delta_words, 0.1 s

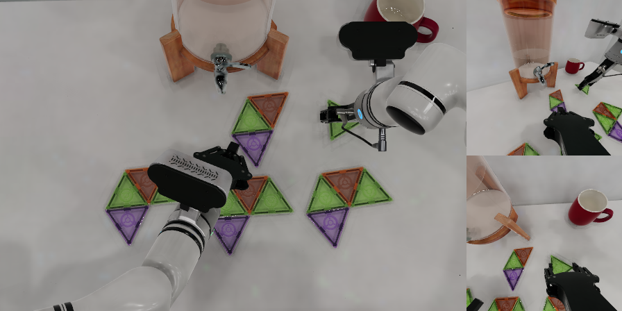R 185 880 301, -4 97 25, 100 4 3, 59. L -1 851 238, 30 61 73, 92 1 -38, 0. Camera 928, 0 97 26, 100 0 0

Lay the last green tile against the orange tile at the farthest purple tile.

R left 35 up 3 away 6 tipnear 1 cw 11 tipleft 1 close 6 L right 0
